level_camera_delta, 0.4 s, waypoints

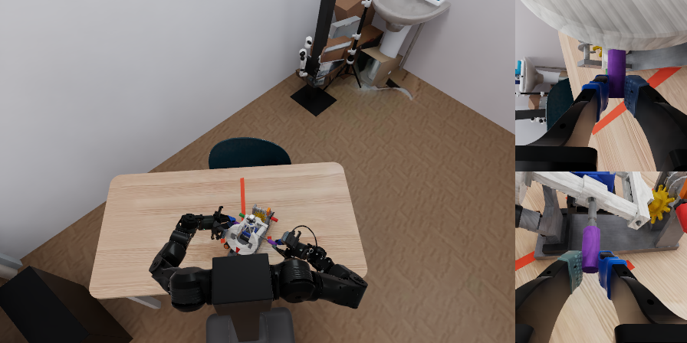R 62 1216 372, -78 48 40, 50 7 87, 15. L -118 1209 466, 85 45 26, -28 82 -50, 15. Camera 1334, -1 86 51, 100 1 0

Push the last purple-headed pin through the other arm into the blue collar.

R490500505500500501485 L503500499500500499485
